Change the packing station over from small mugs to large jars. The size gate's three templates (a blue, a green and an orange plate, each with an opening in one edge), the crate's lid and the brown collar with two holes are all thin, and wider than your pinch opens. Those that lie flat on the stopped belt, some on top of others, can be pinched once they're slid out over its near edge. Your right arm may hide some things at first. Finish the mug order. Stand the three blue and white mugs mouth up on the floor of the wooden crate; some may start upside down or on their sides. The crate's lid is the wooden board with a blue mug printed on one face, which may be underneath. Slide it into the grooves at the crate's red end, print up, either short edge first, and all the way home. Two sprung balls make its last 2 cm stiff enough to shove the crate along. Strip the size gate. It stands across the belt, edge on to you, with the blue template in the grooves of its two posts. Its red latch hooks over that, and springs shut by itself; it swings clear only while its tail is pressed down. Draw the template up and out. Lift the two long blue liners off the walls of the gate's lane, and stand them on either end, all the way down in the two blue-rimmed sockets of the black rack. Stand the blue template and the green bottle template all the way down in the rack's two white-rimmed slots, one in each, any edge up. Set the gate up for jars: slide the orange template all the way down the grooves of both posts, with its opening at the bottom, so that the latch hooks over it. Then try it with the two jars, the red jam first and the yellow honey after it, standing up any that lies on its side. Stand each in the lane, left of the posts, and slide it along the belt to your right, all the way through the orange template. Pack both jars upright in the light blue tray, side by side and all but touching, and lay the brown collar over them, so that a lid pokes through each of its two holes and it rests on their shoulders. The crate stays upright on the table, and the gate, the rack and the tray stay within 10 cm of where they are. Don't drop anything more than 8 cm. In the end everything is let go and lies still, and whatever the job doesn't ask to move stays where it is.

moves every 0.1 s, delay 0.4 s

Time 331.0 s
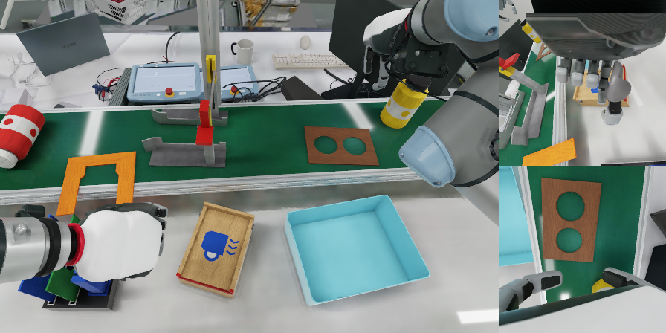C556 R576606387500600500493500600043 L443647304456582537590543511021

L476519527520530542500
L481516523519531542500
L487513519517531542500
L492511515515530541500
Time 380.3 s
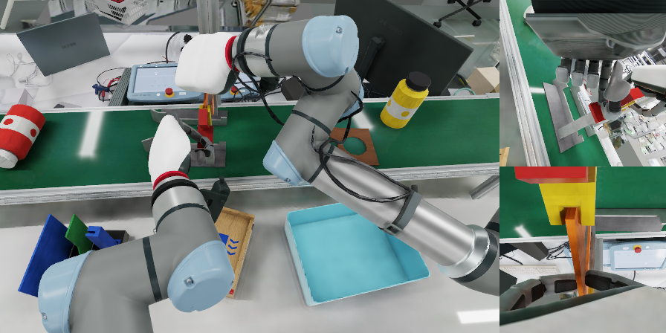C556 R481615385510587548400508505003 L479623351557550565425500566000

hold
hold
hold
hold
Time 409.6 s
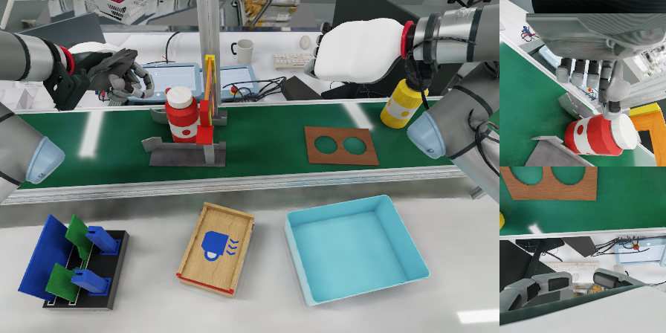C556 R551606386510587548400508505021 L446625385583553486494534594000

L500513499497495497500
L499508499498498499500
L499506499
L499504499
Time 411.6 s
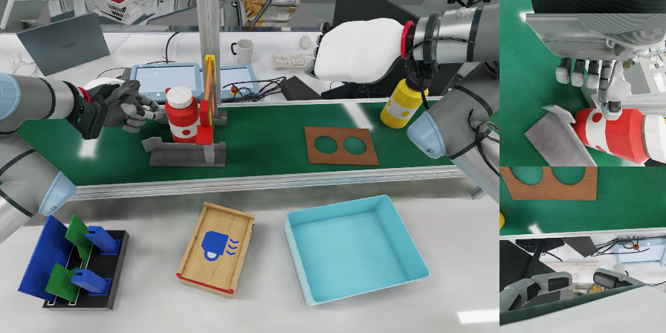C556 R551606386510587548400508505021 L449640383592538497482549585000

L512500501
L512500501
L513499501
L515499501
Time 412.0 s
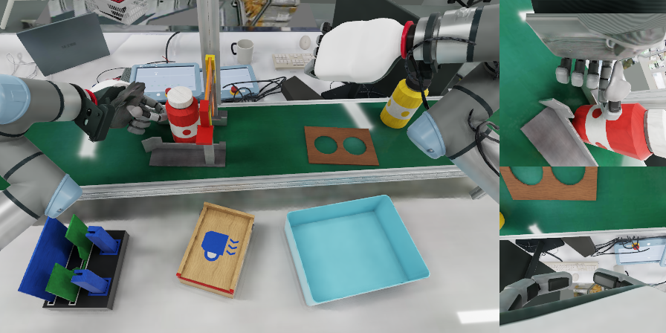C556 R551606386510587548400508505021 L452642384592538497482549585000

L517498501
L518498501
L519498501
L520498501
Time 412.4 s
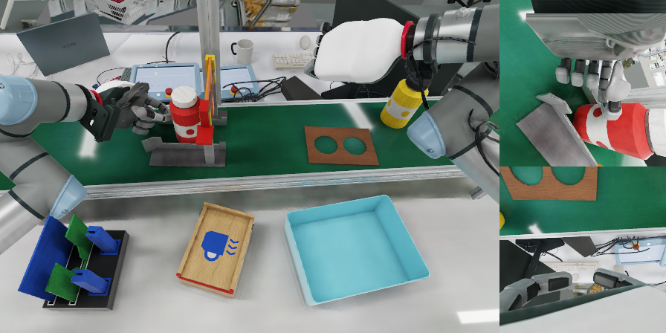C556 R551606386510587548400508505021 L454642384592538497482549585000

L520498501
L521498501
L521498501
L521498500
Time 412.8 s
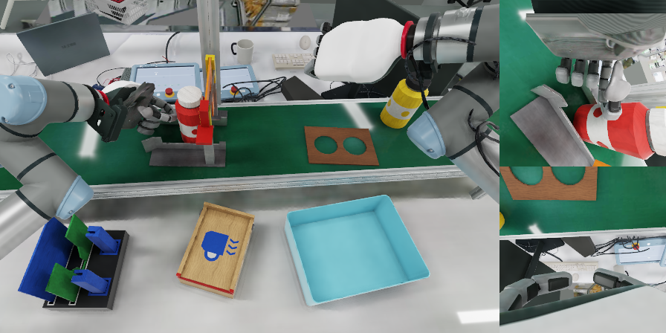C556 R551606386510587548400508505021 L458642384592538497482549585000

L521498500
L520498500
L520498501
L520498501
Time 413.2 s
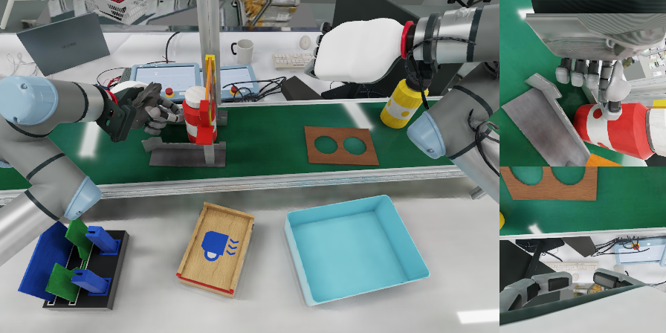C556 R551606386510587548400508505021 L462642384592538497482549585000

L521498501
L520499501
L520499501
L520499501
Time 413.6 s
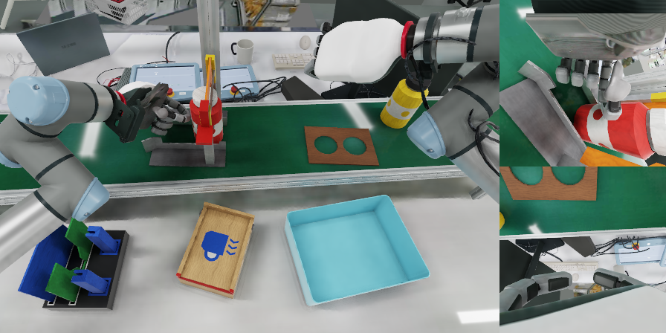C556 R551606386510587548400508505021 L467642384592538497482549585000

L520499501
L520499501
L520499501
L520500501
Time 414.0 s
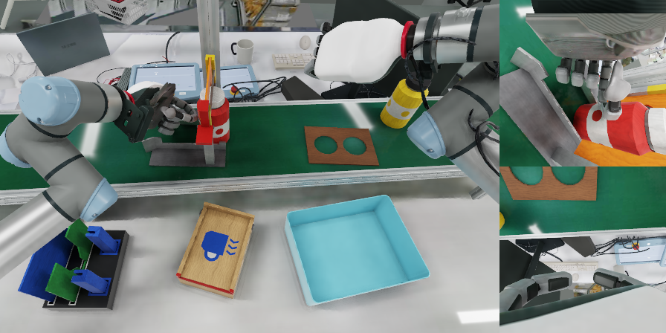C556 R551606386510587548400508505021 L471642384592538497482549585000

L520500501
L520500501
L519500501
L519499501
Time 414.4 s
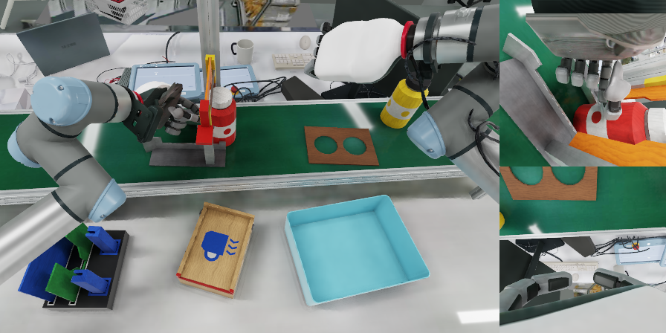C556 R551606386510587548400508505021 L476642384592538497482549585000

L519499501
L520499501
L515499501
L511499501
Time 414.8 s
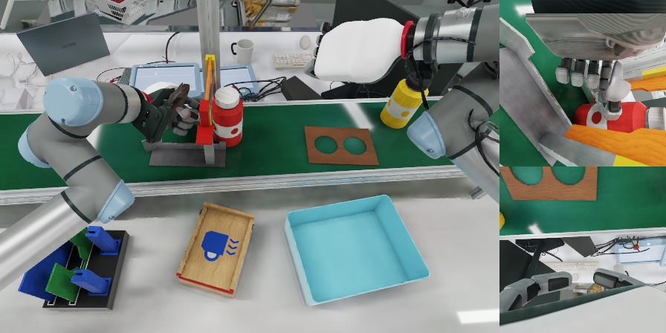C556 R551606386510587548400508505021 L481642384592538497482549585000

L501500501
L493500501
L491500500
L486499500
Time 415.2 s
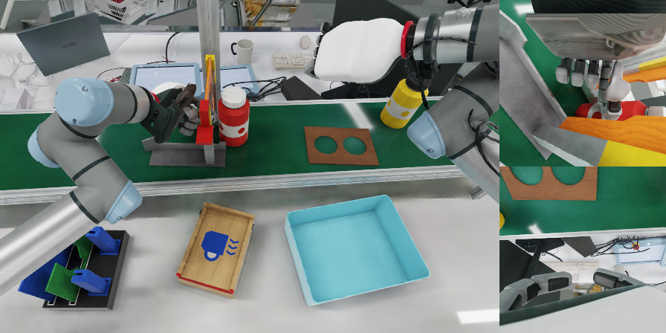C556 R551606386510587548400508505021 L484642384592538497482549585000

L481499501
L479499501
L481498500
L481498500
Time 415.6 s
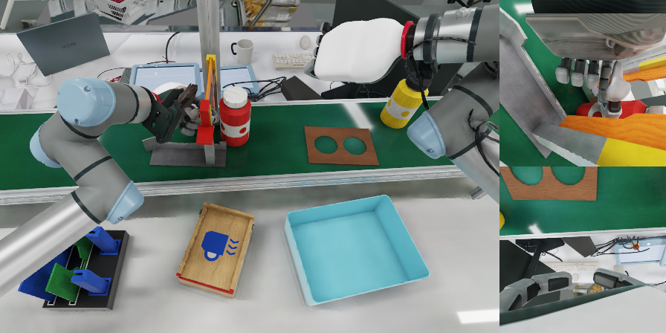C556 R551606386510587548400508505021 L485642384592538497483549585000

L482498500
L483498500
L482494501
L482490501
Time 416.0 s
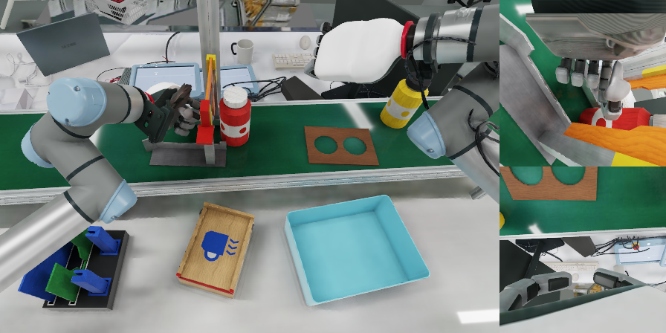C556 R551606386510587548400508505021 L481642384592538497482549585000

L484489501
L483486500
L482485500
L483486500
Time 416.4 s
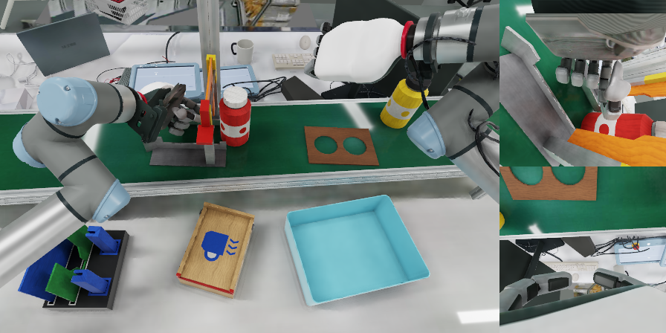C556 R551606386510587548400508505021 L476642384592538497482549585000

L487489500
L491493500
L494495500
L495497501
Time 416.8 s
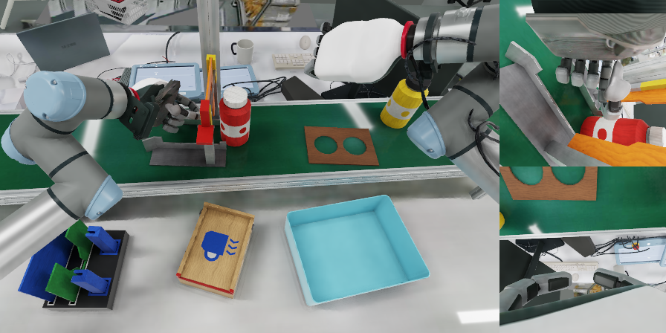C556 R551606386510587548400508505021 L474639384592538497483549585000

L496498501
L498499501
hold
hold
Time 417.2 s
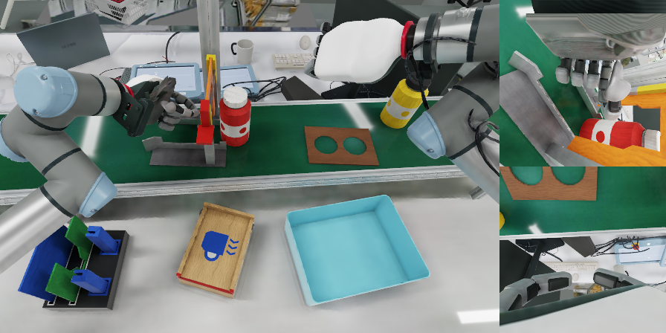C556 R551606386510587548400508505021 L472637384592538497483549585000

hold
hold
R500500500500500500540
R500500500500500500540
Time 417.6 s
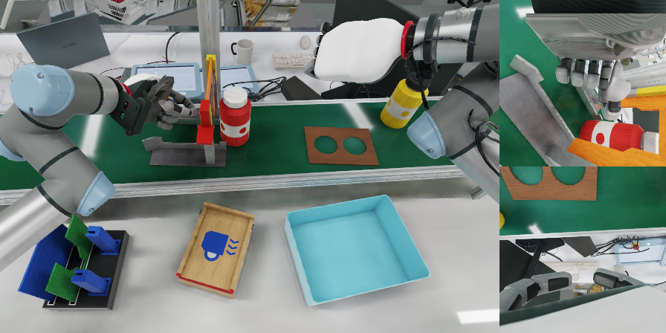C556 R551606386510587548400508505021 L471636384592538497482549585000

R500500500500500500540
R500500500500500500523
R500500500500500500515
R500500500500500500507
R500500500500500500505
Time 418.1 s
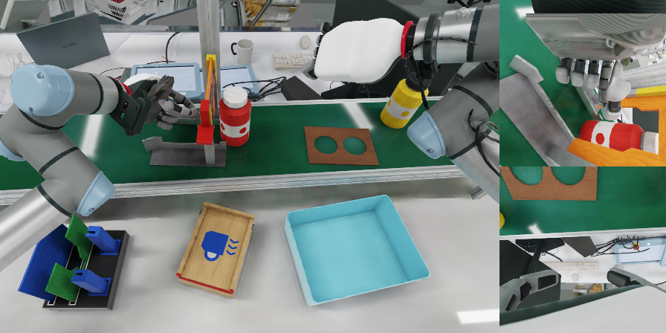C556 R551606386510587548400508505057 L471636384592538497482549585000

hold
hold
hold
hold
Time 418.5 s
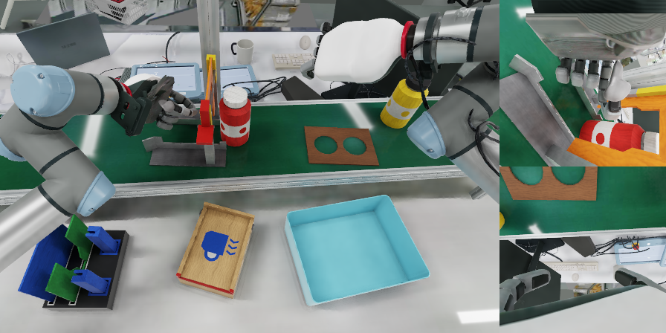C556 R551606386510587548400508505072 L471637384592538497482549585000

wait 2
R498501500499502501500
R491503501496505502500
R480506503491511505500
R466510503485517508500
R453512504480523511500
R441515503475529514500
R431517502472535516500
R423516501471539518500
R418515499471542519500
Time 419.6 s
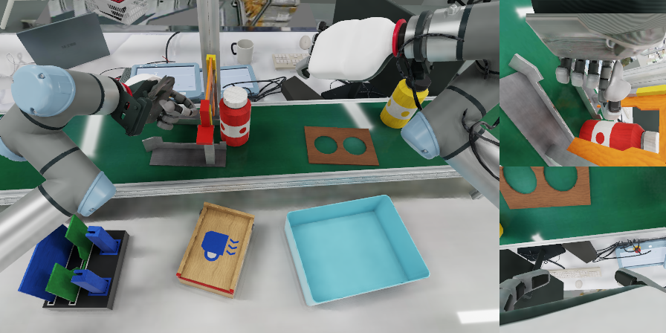C556 R547607386510590541401505513072 L471637384592538497482549585000

R416513497472543520500
R417511495474543519500
R421509494477541518500
R428507494480538516500
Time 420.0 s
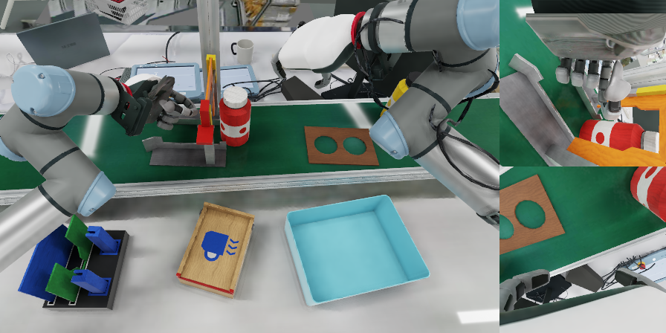C556 R532611387506598518408498539072 L471637384592538497482549585000

R437505494484534514500
R449503495488528511500
R462502496491520508500
R475501497495513505500
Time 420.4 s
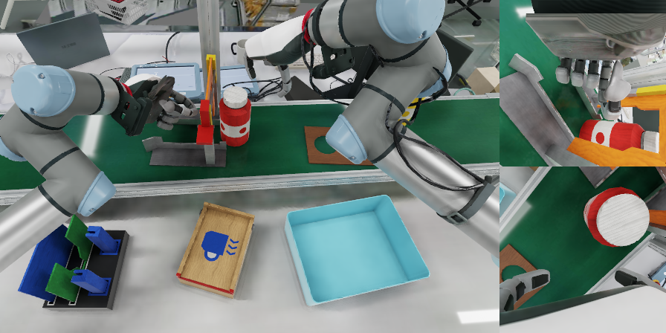C556 R512613387492600496428497569072 L471637384592538497482549585000

R485501498497507503500
R492501499498504502500
R496501499
R497501499
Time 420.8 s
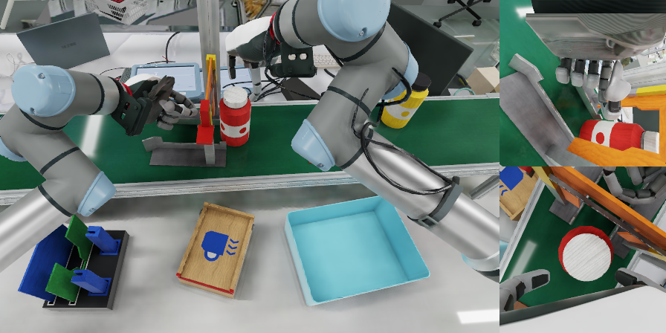C556 R499614386479597488448499586072 L471637384592538497482549585000

R498501499
hold
hold
hold
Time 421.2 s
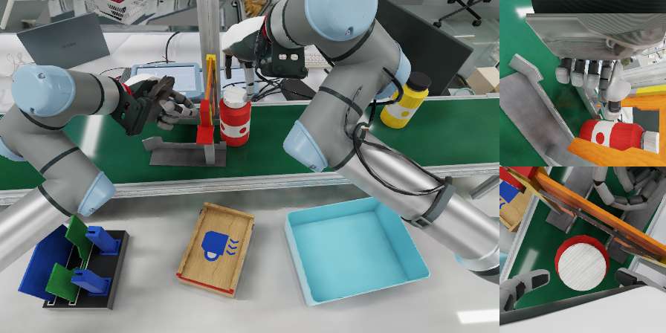C556 R497614386477597488451500587072 L471637384592538497482549585000

hold
hold
hold
R500505500
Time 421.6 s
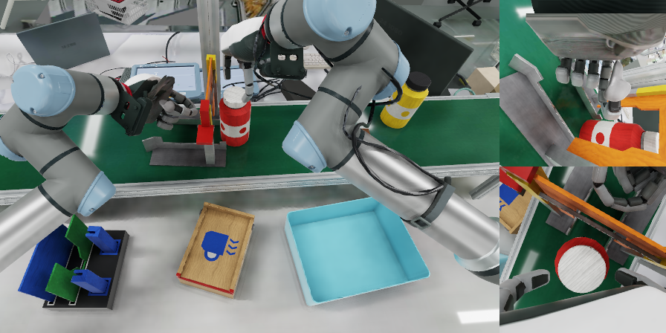C556 R497615385477596487451500587072 L471637384592538497482549585000

R499511500
R499516499
R499519499
R500521499
R500519499
R500518499
R500512500
R501507500
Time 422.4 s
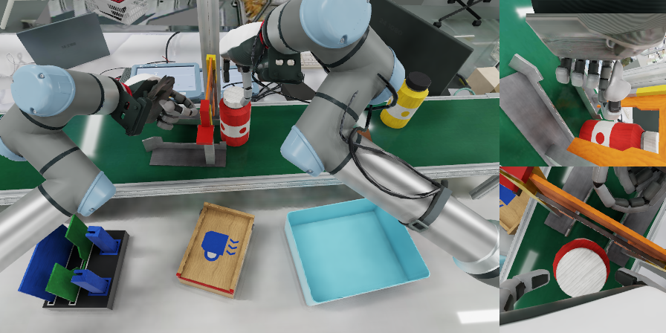C556 R496617385477597487451500587072 L471637384592538497482549585000

R501504500500500500460
R502502500500500500460
R502502500500500500460
R502502500500500500460
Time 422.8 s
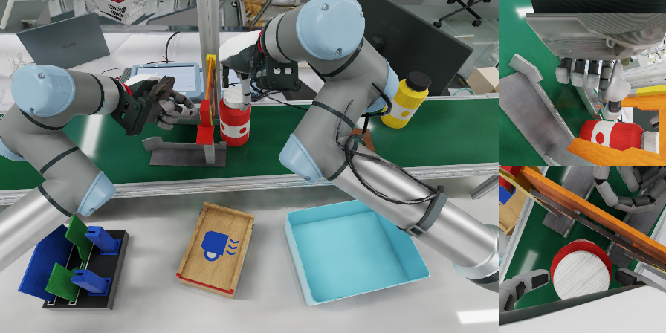C556 R496621385477597487451500587072 L471637384592538497482549585000

R502502500500500500460
R502502500500500500460
R502496500
R502490500
